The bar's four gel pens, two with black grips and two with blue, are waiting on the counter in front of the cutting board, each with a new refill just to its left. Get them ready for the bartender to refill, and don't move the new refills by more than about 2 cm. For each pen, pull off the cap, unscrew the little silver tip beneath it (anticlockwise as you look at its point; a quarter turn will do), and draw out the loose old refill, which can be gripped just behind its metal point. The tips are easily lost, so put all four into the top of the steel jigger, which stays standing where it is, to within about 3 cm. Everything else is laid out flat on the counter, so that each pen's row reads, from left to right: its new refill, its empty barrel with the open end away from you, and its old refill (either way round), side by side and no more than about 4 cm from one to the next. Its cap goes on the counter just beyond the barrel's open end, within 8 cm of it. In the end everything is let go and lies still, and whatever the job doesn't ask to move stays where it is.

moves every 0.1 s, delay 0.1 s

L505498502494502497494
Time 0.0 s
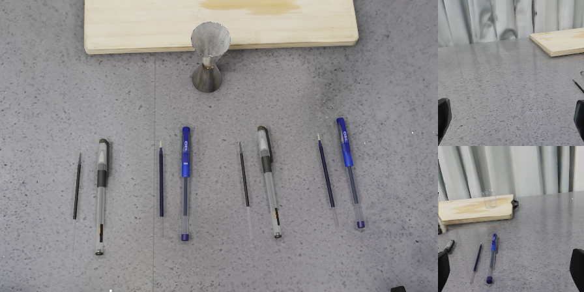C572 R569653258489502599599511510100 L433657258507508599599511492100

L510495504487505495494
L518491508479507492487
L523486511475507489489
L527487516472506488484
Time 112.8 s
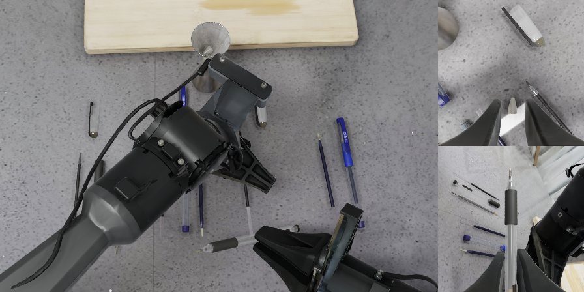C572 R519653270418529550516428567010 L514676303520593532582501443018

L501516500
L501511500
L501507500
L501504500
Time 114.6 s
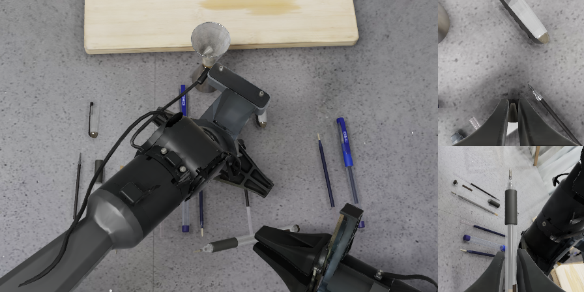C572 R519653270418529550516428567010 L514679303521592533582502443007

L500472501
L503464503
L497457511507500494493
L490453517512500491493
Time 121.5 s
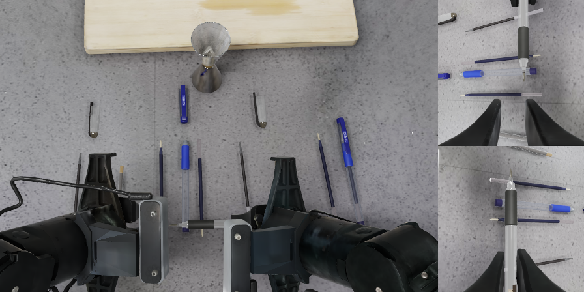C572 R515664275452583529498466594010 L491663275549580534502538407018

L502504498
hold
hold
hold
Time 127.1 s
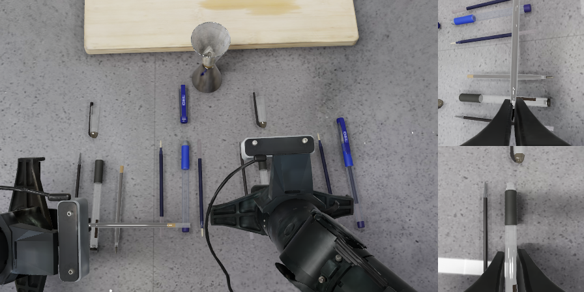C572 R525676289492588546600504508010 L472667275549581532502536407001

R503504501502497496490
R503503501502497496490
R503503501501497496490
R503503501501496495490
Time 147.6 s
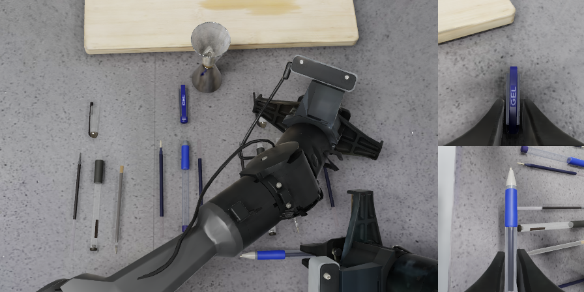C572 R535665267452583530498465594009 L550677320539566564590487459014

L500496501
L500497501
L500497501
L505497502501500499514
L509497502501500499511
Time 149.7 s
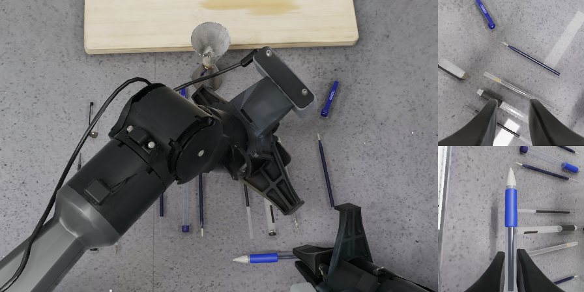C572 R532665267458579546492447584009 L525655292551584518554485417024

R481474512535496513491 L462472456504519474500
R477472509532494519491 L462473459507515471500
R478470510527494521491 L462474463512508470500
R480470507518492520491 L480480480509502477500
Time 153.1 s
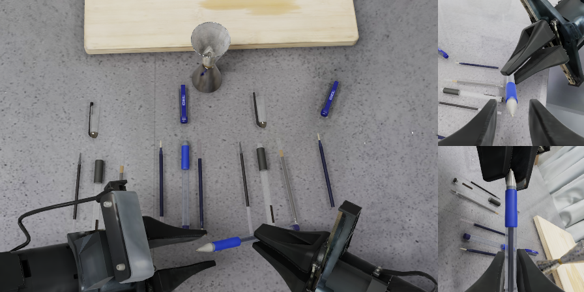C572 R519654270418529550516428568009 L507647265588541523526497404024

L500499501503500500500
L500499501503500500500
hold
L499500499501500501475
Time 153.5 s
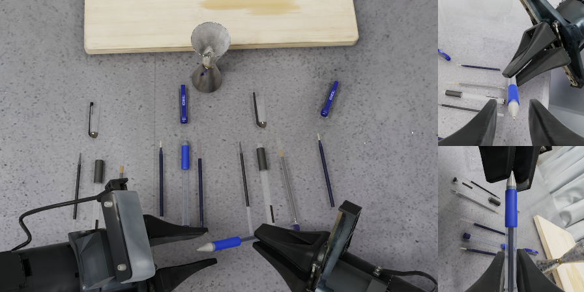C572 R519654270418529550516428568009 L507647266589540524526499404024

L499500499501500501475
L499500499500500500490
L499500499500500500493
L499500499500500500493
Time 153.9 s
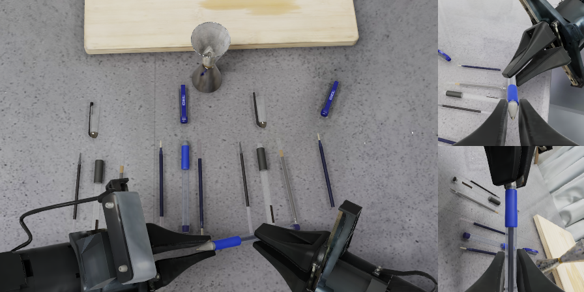C572 R519654271419529550516428568009 L507647266588540524526499403008

L499500500500500500493
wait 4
L499501500484493496493
L499501500468486493493
L499501500451478489493
L499501500442474486493
L500501501438472485493
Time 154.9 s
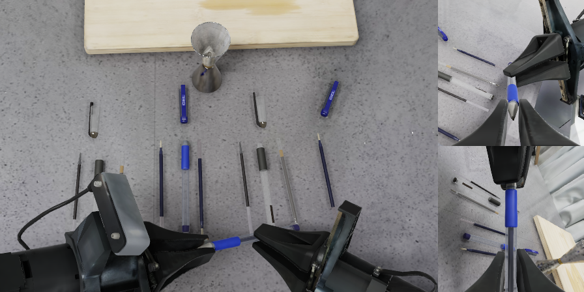C572 R519654270418529550516428568009 L507646266588541524542456421008

L500501501437472485493
L500501501437471485493
L500501501437471485493
L500501501440473486493
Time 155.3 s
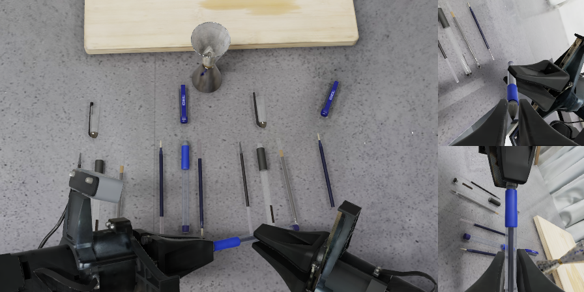C572 R519654270418529550516428568009 L507646268588542524547415476008

L500501501444475487493
L501502501460482491493
L501502501475489494493
L496499500488495498493
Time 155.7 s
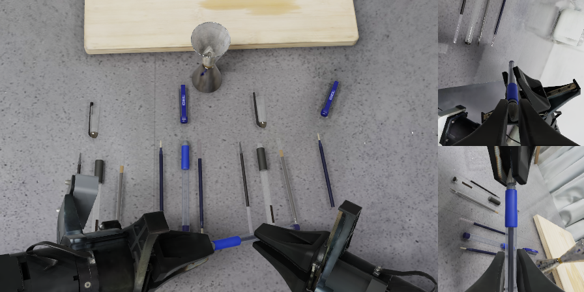C572 R519654271419529550516428568009 L506646269587543523533413537008

L490496499495497499493
L486494498
L484494497
L489497506504502505493
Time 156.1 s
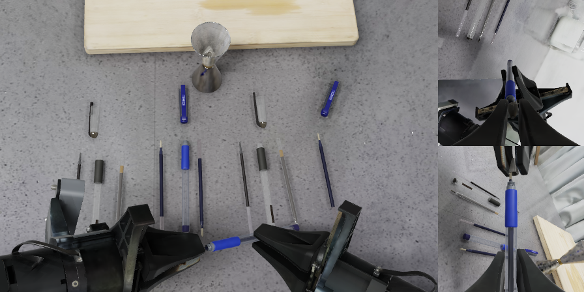C572 R519654270418529550516428568009 L503644269587542524529415543008

L495499515509504510493
L498498526515505515493
L500498534519506518493
L499498539522506520493
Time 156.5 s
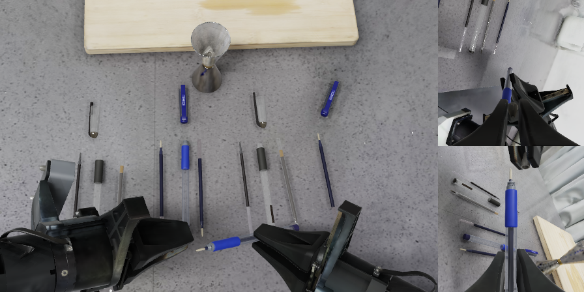C572 R519654270418529550516428568009 L501643273584549525541414531008

L499498542523505521493
L499497543524505521493
L499495543525505520493
L499493545526505520493
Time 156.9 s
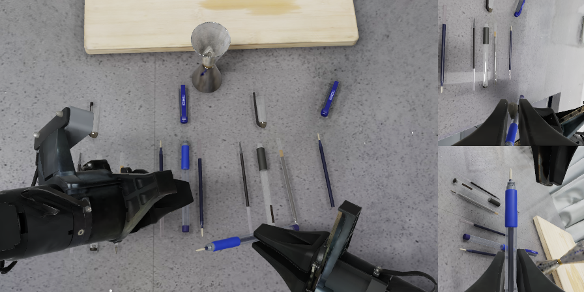C572 R519654270418529550516428568009 L501642284572562530564423504008

L500491546527505520493
L500489547529505520493
L500487547530506519493
L501484547531506519493
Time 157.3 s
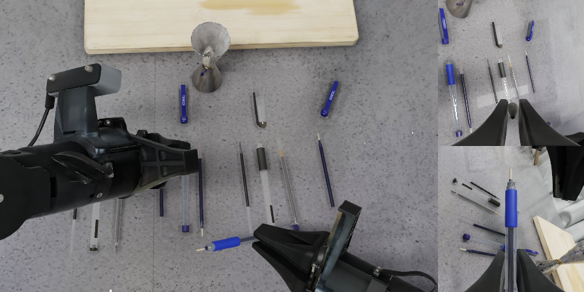C572 R519654270418529550516428568009 L501642293562570536578439484008

L501481549533506519493
L502478548532507519493
L502475547532508518493
L504474543531508518493
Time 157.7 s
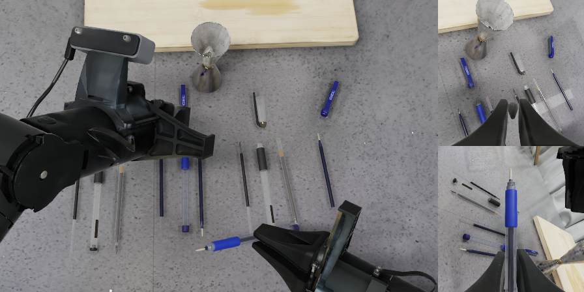C572 R519654270418529550516428568009 L500642305548573548587468461008

L504475538531509518493
L507476538527508515493
L509475541523507512493
L516476542517505506493
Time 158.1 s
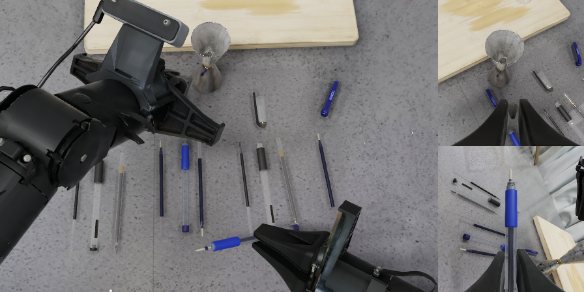C572 R519654270418529550516428568009 L501643313540574555586491450008

L521479541513503502493
L516478531512501500493
L509476521512500498493
L504472515513500497493
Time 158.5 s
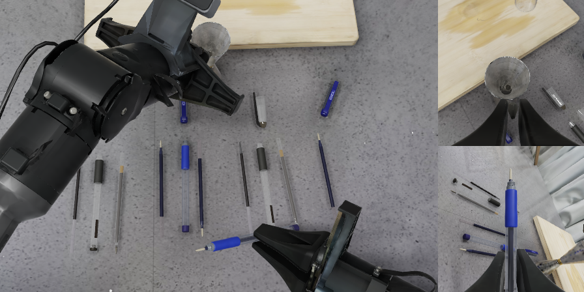C572 R519654270418529550516428568009 L505646321537576553585497447008

L504468513514500497493
L504468513514500496493
L504468513514500496493
L504471511512500496493
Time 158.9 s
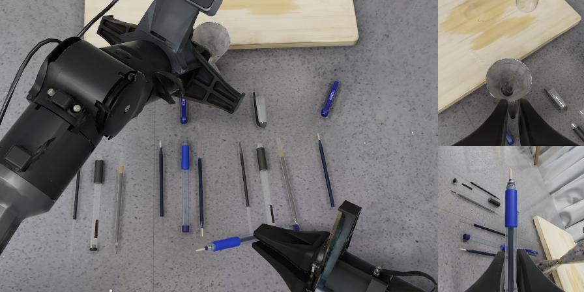C572 R519654270418529550516428568009 L505645322536576555585498447008

L504475509510500496493
L503482506507500497493
L502490503504500498493
L501496502
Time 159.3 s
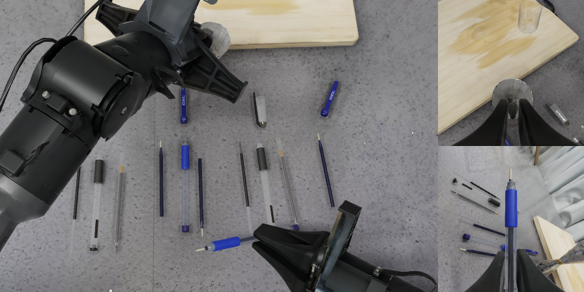C572 R519654270418529550516428568009 L506640324538570561584500446008

hold
hold
hold
L503507505498500501493
L506514509496500503493
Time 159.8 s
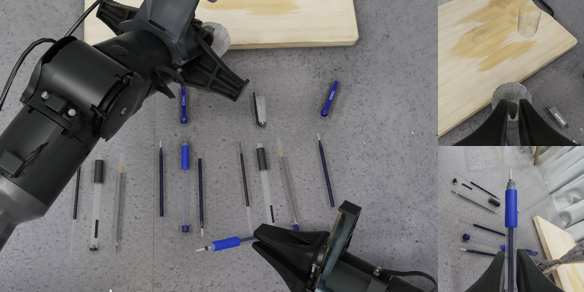C572 R519654270418529550516428568009 L507639324539569562584500446008

L507521512493500505493
L506529511491500507493
L503530507490500507493
L500527504491500506493
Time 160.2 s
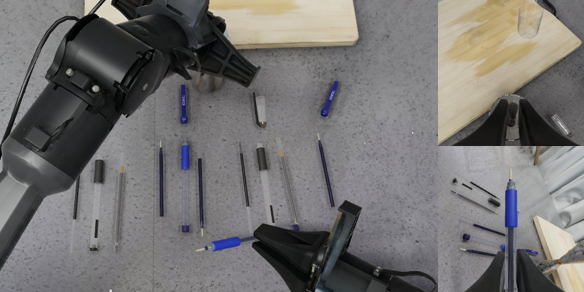C572 R519654270418529550516428568009 L510643329537572559584501446008

L499524501492500506493
L498521500492500505493
L496515498494500504493
L496511497495500503493
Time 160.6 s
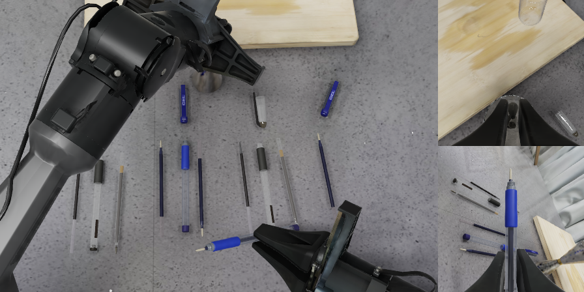C572 R519654270418529550516428568009 L511649330534577554584501446008

L495507497497500502493
L495505497497500502493
L495505497497500502514
L495505497497500502507
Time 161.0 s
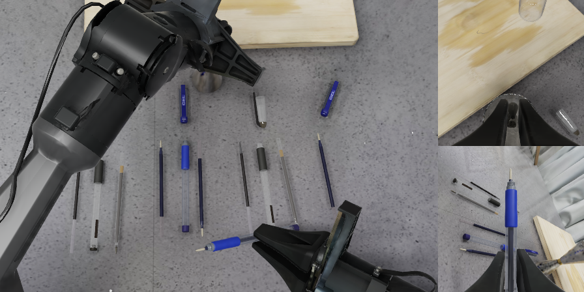C572 R519654270418529550516428568009 L511650330533578553584501446009

L496504498
L497502499
L498501500
hold
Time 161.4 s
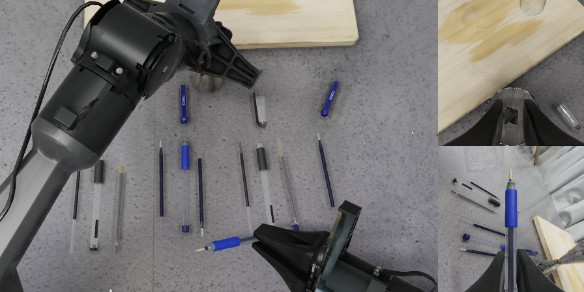C572 R519654270418529550516428568009 L510650329532580551584501446015

R498503501504504495491 L500495501502500499500
R497506503507508491491 L501488501504500497500
R497510507507512484491 L501483501506500496500
R498513510505515479491 L501478501508500495500
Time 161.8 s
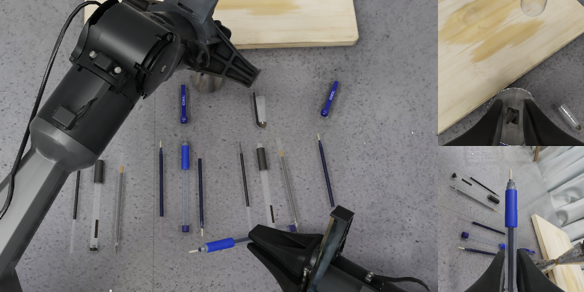C572 R518655270422531554513423563009 L510650330532579552584501446015

R500514512497515476491 L494477490509500494500
R500511513490514476491 L487478479510500493500
R502507513487513482491 L483489468509507497500
R500507507486505487491 L490493478507507499500
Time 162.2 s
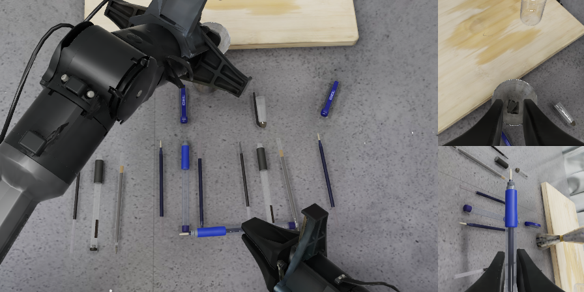C572 R517659274442551564504424564009 L506644325536573558584501446015

R499510505481503488491 L491502475507512502500
R496511503474498491491 L488513466506517506500
R494512501469497494491 L484523456506524510500
R494510501471496498491 L484526451505528512500
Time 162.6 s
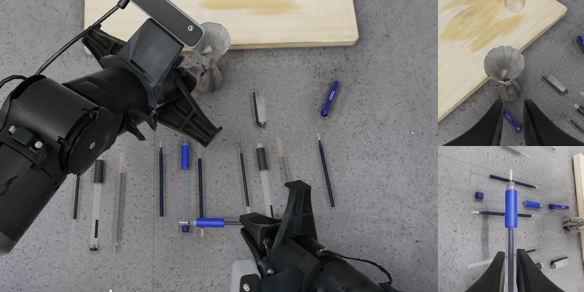C572 R516663275453575548501446584009 L500645311543572554571510430015

R496508501475496500491 L484528450505529512500
R500505500485497500491 L484528450505529512500
R502503499493498500491 L483529450505528512500
R503501498498498499491 L482529450505528513504
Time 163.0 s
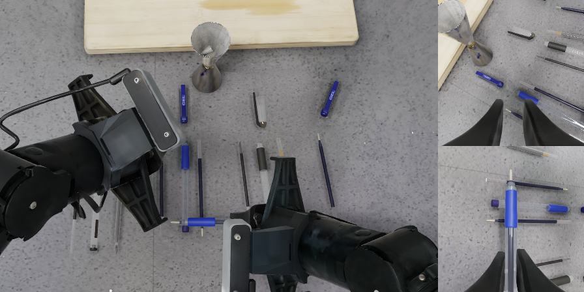C572 R515665276452582531499464593009 L494651295549575545545523413015

R503500499 L482531449504528513500
R503501498 L487531454503525513500
R503500498 L492531460501523512500
R503500499 L507531476499514507500
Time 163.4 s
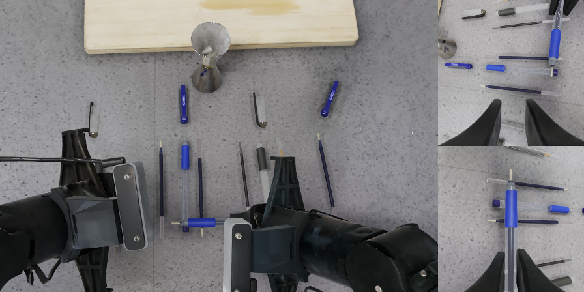C572 R515665276451582530499465594009 L488656279551578538512537408018

R502500499 L520533487497507504500
L519528494495502501500
L512524497494499501500
L505522497494499501500
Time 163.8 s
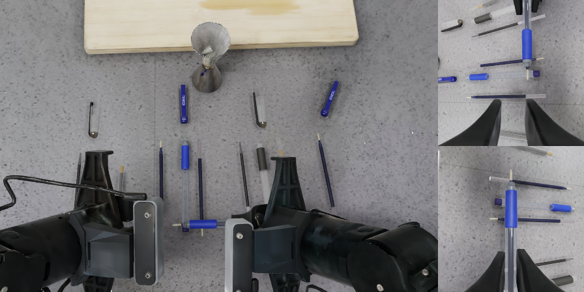C572 R515665276452583529498466594009 L491660276552578536501541409018

L504520496493499501500
L503520496493499502500
L503520495493499502500
L503516495494499501500
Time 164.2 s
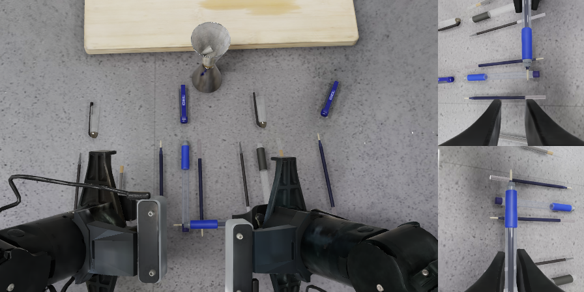C572 R515665276452583529497465594009 L491662276551579534501539408018

L502510496496499500500
L501504499
hold
hold
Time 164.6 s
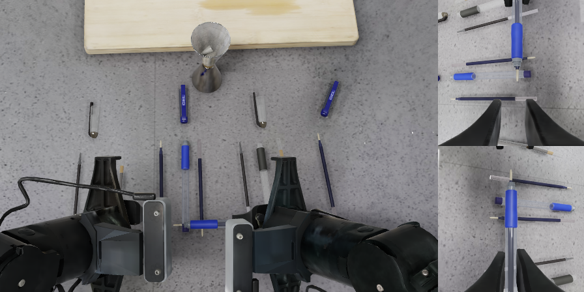C572 R515665276452583529497465594009 L492665275550580532502536407018

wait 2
L505503501
L510506501
L514508502
L515507502501499500500
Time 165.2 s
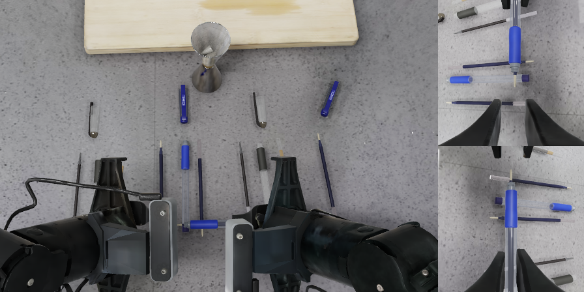C572 R515665276452583529497465594009 L494667275550581531502535406018

L514503502
L513499503
L508496504
L505493504
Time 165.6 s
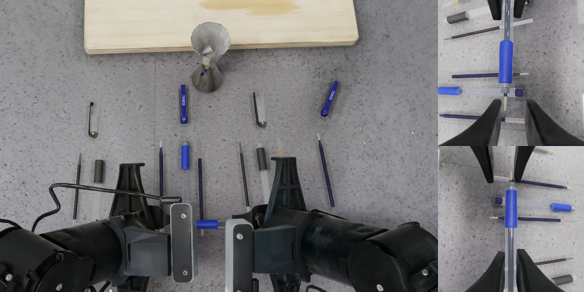C572 R515665276452583529497465594009 L498670274550581530503533406018

L502493504
L502493504
L502493504503501500500
L502493504503501500500
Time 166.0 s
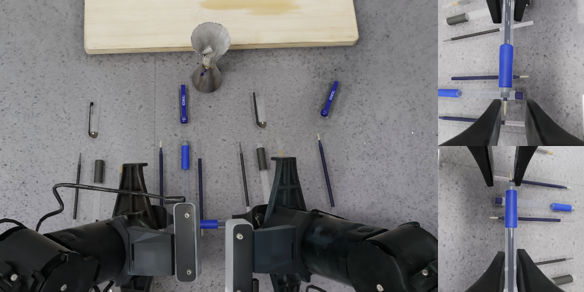C572 R515665276452583529497465594009 L499670274550581531504533406018

L501494503502501500482
L500496502501501500482
L500498501501500500495
hold
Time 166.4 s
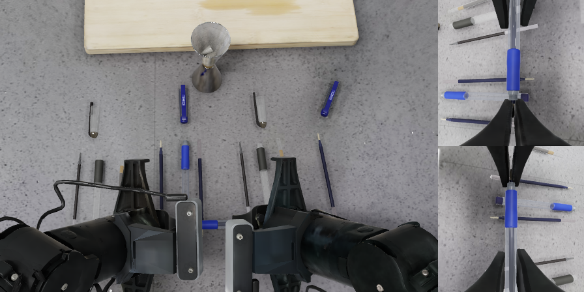C572 R516665276452583529497466594009 L499668275550581532503535406001

hold
hold
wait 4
R510500500 L489500500
R520501499 L478501501
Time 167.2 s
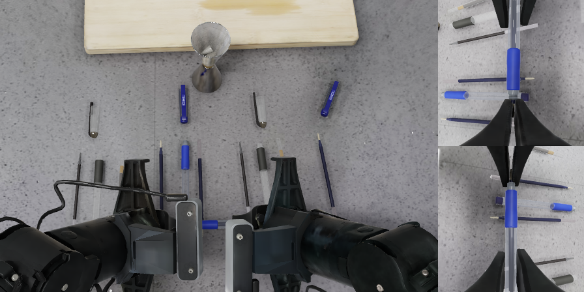C572 R516665276452583529497465594009 L499668275550581532503535407001

R528502498499500499491 L469503500
R531504496 L465506498
R530505494496499500491 L464507496
R529505493496499500491 L465507495497501501499
